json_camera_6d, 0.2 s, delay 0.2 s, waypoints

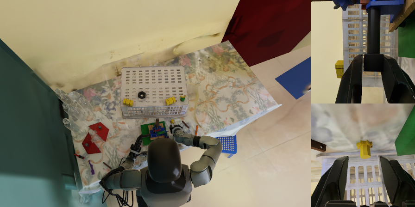R 120 142 1167, -10 -25 96, -99 -1 -10, 37. L -87 199 1100, 38 -86 33, -2 35 94, 20. Camera 1163, 0 -43 -90
{"right": {"position": [0.120, 0.142, 1.167], "rotation": [-0.030, 0.969, 0.245, -0.995, -0.005, -0.100], "gripper": 0.037}, "left": {"position": [-0.087, 0.199, 1.100], "rotation": [0.925, 0.363, -0.114, -0.022, 0.351, 0.936], "gripper": 0.020}}

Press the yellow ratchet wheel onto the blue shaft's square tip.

{"right": {"position": [0.114, 0.135, 1.166], "rotation": [0.067, 0.942, 0.328, -0.993, 0.096, -0.072], "gripper": 0.038}, "left": {"position": [-0.084, 0.201, 1.101], "rotation": [0.927, 0.357, -0.116, -0.018, 0.350, 0.936], "gripper": 0.000}}
